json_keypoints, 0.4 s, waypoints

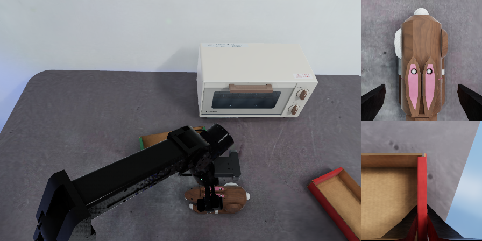R 125 -547 25, 19 -46 -87, -93 -38 0, 8. L 277 -102 89, -1 -34 -94, -100 3 0, 81. Camera 3 -5 739, 62 -1 -79, -1 -100 1
{"right": {"points": [101.7, -491.5, 129.6, 137.8, -541.2, 25.5, 111.5, -551.9, 25.4]}, "left": {"points": [277.5, -60.9, 202.3, 226.0, -100.1, 89.3, 327.2, -103.4, 89.7]}}

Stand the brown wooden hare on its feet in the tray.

{"right": {"points": [101.8, -491.5, 129.5, 134.0, -543.0, 25.6, 115.5, -550.6, 25.5]}, "left": {"points": [277.2, -78.7, 154.1, 225.3, -118.0, 41.0, 327.3, -121.2, 41.5]}}
